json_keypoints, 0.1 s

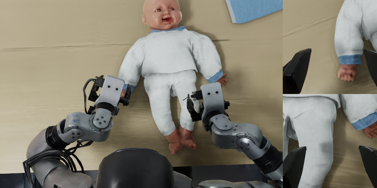R 229 -166 96, 57 12 -81, 16 -99 -3, 68. L 272 83 113, 75 -15 -65, -31 -94 -14, 71. Camera 149 2 861, 12 1 -99, 0 -100 -1
{"right": {"points": [160.2, -180.6, 193.3, 221.8, -122.7, 97.4, 236.3, -209.9, 94.9]}, "left": {"points": [182.2, 101.2, 191.1, 257.6, 40.2, 107.0, 286.0, 126.0, 119.8]}}

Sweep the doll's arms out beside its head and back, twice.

{"right": {"points": [203.0, -221.9, 187.8, 256.1, -162.2, 87.9, 284.1, -246.2, 91.9]}, "left": {"points": [171.6, 83.8, 170.6, 238.3, 24.8, 78.2, 264.3, 111.3, 86.3]}}
